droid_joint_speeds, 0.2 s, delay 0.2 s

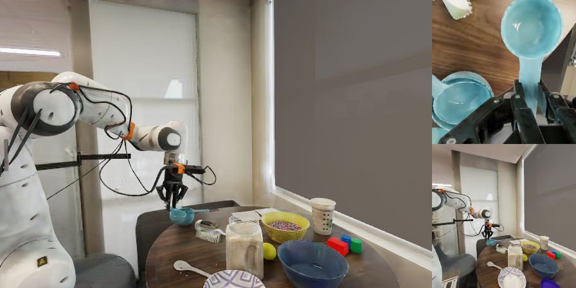R joints 23 -11 12 -124 3 104 -65, 362 265 104, -13 -8 -99, -98 -16 14, 21. Camera 160 -561 407, 44 89 -6, 90 -45 -2

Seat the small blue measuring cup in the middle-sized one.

[0.08, 0.03, 0.00, 0.06, 0.01, 0.06, -0.62, 1.00]
